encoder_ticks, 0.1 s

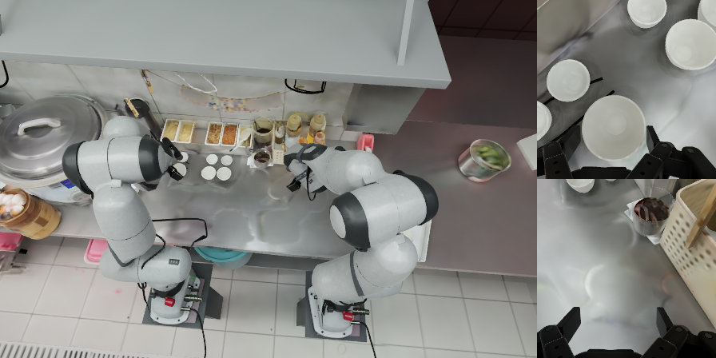R joints 8 2 13 -151 63 162 -102, 442 -133 113, 20 38 -90, 89 -46 0, 88. L joints 1 19 11 -140 -57 158 110, 483 410 33, 21 -22 -95, -72 -69 0, 80. Camera -151 -48 1221, 47 2 -88, 7 -100 2
2136,2070,2198,333,2768,3891,887,88,2063,2262,2179,456,1400,3851,3304,80

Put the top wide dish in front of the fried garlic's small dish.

2136,2070,2198,333,2768,3891,887,88,2053,2245,2189,446,1424,3850,3280,83
